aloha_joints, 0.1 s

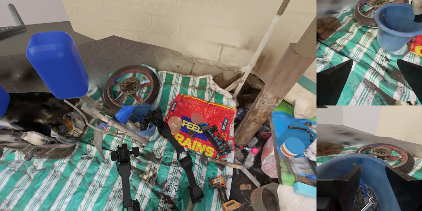R joints 20 128 117 -1 -8 -13, 620 33 279, 86 47 -22, 51 -84 19, 47. L joints 0 70 74 -45 0 0, 352 220 272, 76 1 -65, 1 -100 0, 86. Camera -207 93 1518, 58 -11 -81, -18 -98 0
[0.001, 1.221, 1.290, -0.779, -0.007, -0.008, 1.00, 0.353, 2.239, 2.036, -0.022, -0.147, -0.224, 0.54]

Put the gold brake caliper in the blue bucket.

[0.001, 1.221, 1.290, -0.779, -0.007, -0.008, 1.00, 0.310, 2.112, 1.955, -0.105, -0.220, -0.296, 0.54]
